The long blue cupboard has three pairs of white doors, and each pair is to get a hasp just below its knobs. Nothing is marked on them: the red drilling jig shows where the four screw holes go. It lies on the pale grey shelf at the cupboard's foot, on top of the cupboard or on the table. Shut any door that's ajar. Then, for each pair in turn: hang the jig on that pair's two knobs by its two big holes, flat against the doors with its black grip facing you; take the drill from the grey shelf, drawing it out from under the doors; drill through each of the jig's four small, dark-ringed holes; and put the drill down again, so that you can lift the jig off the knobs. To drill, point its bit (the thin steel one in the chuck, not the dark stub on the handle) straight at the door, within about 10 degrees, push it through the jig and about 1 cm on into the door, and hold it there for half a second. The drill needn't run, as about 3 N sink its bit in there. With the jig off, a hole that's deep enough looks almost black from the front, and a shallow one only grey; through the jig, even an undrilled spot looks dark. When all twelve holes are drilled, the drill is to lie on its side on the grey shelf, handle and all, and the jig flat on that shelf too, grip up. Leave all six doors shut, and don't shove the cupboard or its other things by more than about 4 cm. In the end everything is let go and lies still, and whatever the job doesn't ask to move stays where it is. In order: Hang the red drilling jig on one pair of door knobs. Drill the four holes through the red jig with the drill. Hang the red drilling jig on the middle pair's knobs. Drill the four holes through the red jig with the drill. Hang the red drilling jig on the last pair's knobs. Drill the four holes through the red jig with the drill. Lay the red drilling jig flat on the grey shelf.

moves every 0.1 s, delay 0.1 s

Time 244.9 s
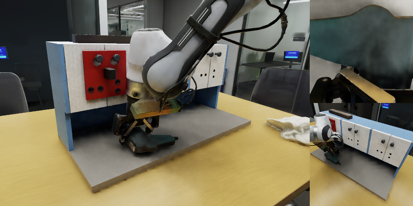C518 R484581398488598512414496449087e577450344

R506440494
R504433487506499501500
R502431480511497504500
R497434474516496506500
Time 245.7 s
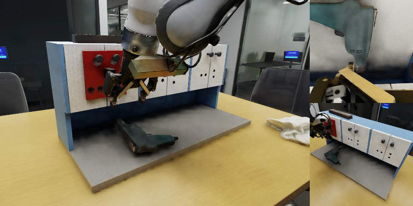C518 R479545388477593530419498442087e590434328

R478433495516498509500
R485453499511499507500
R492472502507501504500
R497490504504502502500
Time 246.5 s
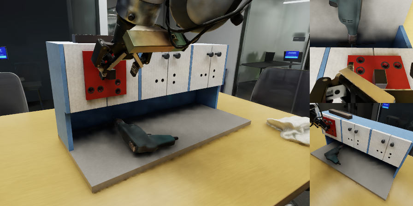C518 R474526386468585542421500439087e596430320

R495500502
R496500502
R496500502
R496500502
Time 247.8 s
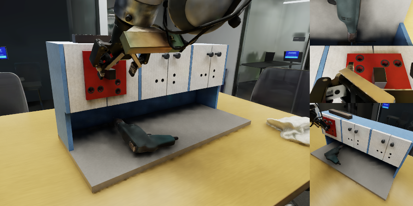C518 R472526387467584543420500440087e595430321

R494501508500500500488
R491502513500500500479
R489503516500500499488
R489504517500500499477
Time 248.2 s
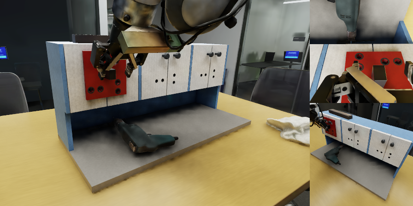C518 R471526388467584544420499441069e594431322

R489504516500499499487
R492503514500499499489
R495502510
R498501507
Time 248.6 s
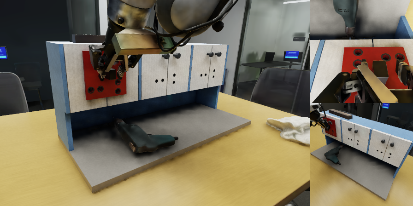C518 R467527392467584544419499441051e591432324

R500500504
R502500503
R502500503500499498460
R502500502500499498460
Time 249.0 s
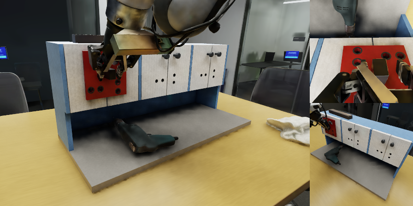C518 R467527392467583544420499441050e590433324

R502500501499500499460
R502501500499500499462
R501501499499500499471
R500501498499500500478
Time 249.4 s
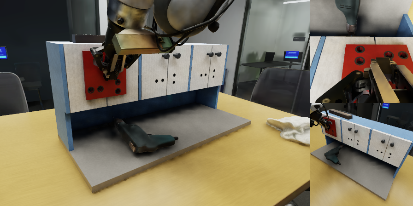C518 R467527394467584544420500440021e590433325

R500501498499500500478
R500501498500500500478
R500501498
R500501498
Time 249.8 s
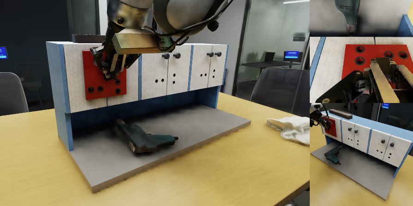C518 R467527393467584544420500440021e590433325

R500501498
R500501498
R501499497
R502496496
R503494495
R504491494
R505491493
R505492493
R505492494
R506493495
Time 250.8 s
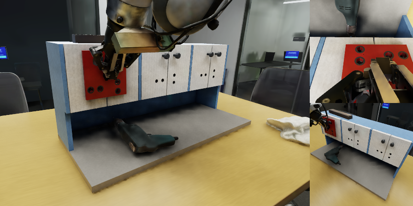C518 R467527393468584544420500440021e590433324

R506493495
R506493495
R506493496
R506494498
R505495500
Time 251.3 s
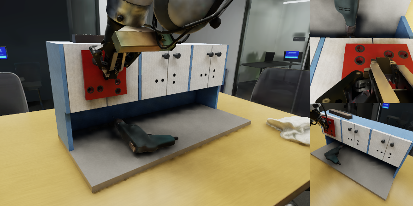C518 R467526391467584543420500440021e591432324

R504496500
R503498501
R502499502
R501501502
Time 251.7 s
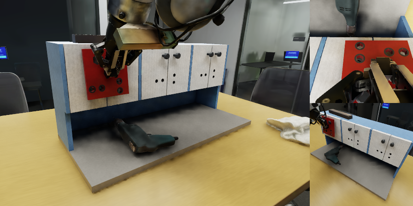C518 R468525391467584544420500440021e592432323

R500502502
R498502502
R498502502
R498502502
R498502502
R498502502
R498502502
R498502502
R498502502
R497502501
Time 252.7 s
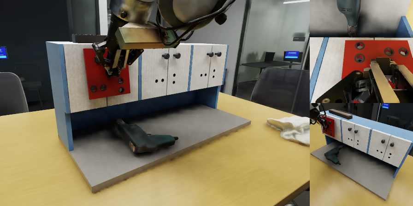C518 R469524391467584544420500440021e593431323

R497502501
R497502501
R496501502502500502490
R496501503505500504490
R495499504508500506490
R495497503510499508490
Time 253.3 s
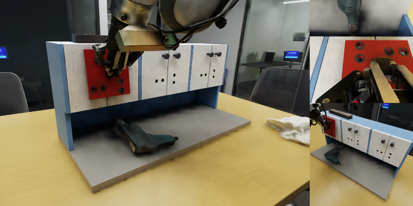C518 R469525393466582546420500440021e592432323

R497496499507499506490
R499495496504499504490
R500494495502499503490
R500493495
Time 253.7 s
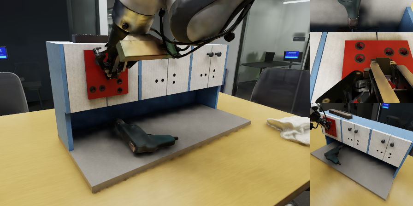C518 R468526394463578550420500440021e592432323

R500493495
R501494495
R501494495
R502494496
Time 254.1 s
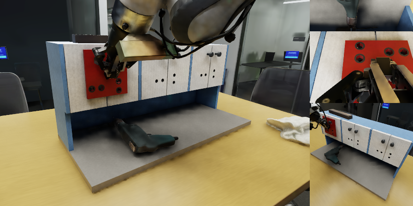C518 R467526393462577551420500440021e592432323

R503494497
R503495498
R503496499
R502498499
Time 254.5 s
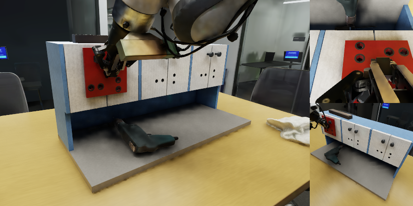C518 R468525393460576551420499440021e592432323

hold
hold
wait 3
R500502500
R500501499
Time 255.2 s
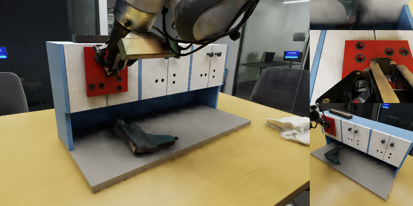C518 R468524392460576551420499440021e593431322

R500501498
R501500498
R502500497
R504499496
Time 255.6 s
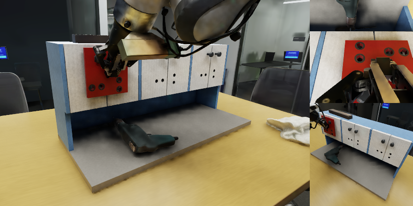C518 R468525392461576551420499440021e593431322

R505499494
R505498495
R506498493
R506498492
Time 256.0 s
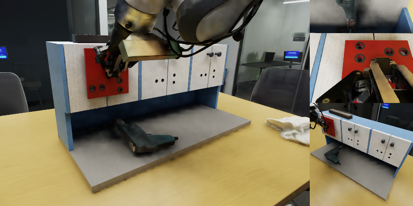C518 R469525391461576551420499440021e594431322

R505498494
R506498493
R506498493
R505499494
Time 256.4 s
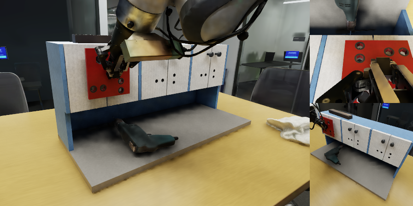C518 R470525389461576551420499440021e595430321

R506498494
R506498493
R505498495
R504498496
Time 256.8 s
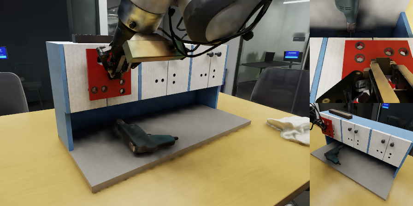C518 R472525387461577551420499440021e596430320

R503498498
R502498499
R501498499
R501497500
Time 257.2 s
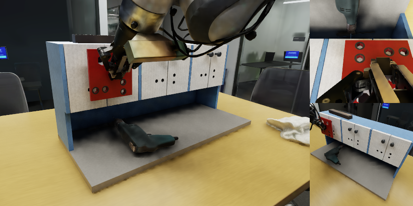C518 R472525387461577551420499440021e597429320

R501498500
hold
hold
hold
hold
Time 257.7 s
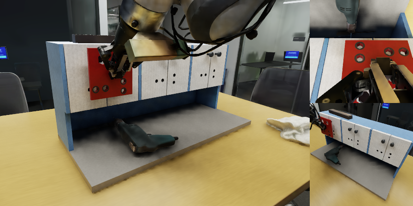C518 R472524387460576551420499440021e597429319

hold
R513504499500495493490
R525508498501489487490
R537512497501485482490
R544512497502483480490
R547513497502481478490
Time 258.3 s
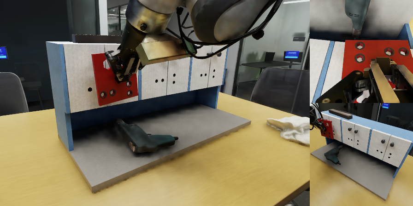C518 R478527386464580549427508433021e599428319

R547513497502481478490
R546513498501480478490
R545514499501480478490
R546515501501480478490
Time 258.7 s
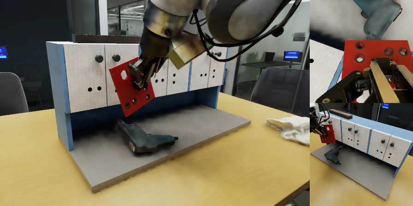C518 R491532386473585546443524421021e604426316

R547516503501480478490
R547517506501481478490
R546517508501481478490
R543516510501481479490
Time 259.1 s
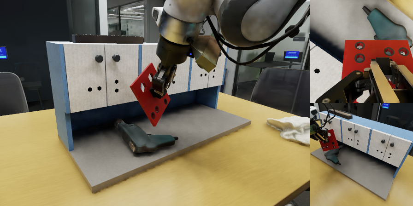C518 R504537388484588544465537414021e608425315

R540516511500480479490
R536515513501480479490
R534515515501480479490
R531515518501480478490
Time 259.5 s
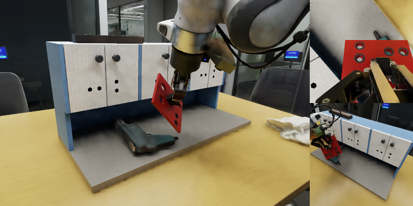C518 R516543391495590543490543410021e609425315

R529516520501479478490
R526517523501479478490
R523519524501479478490
R520521526501480478490
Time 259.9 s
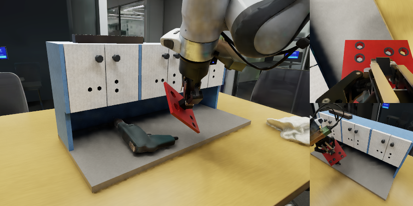C518 R526547396505589546516545412021e609426316

R518521527501480478490
R514520529501480478490
R510518531501480478490
R507518534501481478490
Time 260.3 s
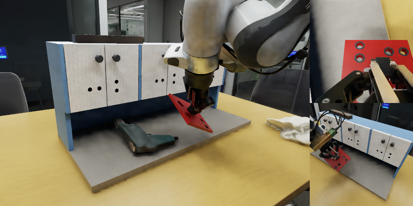C518 R533552401514585550541541419021e605427319

R506519536501481477490
R504520539501481477490
R503522541501480477490
R500523544500480477490
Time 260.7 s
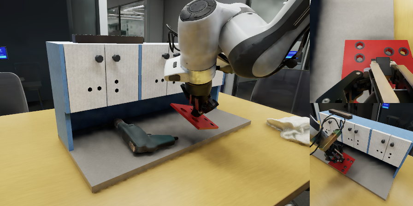C518 R537557409522580556563532429021e600429324

R499524547500481477490
R496525549501481477490
R494526551501481477490
R491526550501482478490
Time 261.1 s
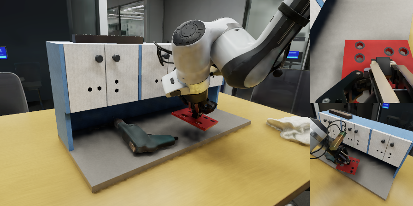C518 R539562420527573563581518444021e593434330

R490524546500484480490
R490521541500486483490
R491516529499491488490
R493511520499495493490
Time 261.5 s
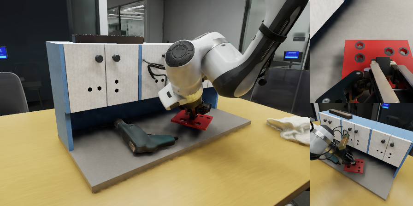C518 R538567430530567568590504457021e586439336

R494513513499497495490
R495516509499498497490
R497516508499498497490
R497517507
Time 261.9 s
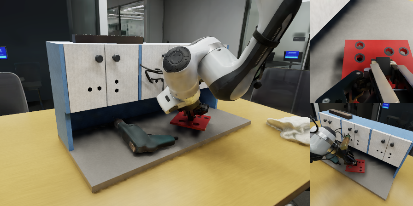C518 R537569433530566569591501459021e584442338

R496517507
R495517507
R495517507
R495518507
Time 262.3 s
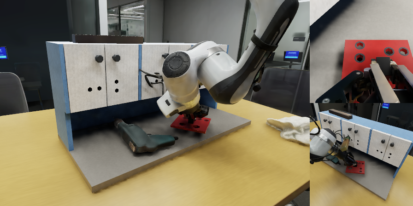C518 R537572433530566569592499460021e582443339

R495518507
R495516507
R495513506
R495511506
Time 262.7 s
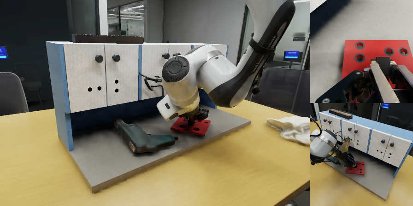C518 R537575433531565569592499460021e581444340

R494509506
R494509506
R495509506
R496509505
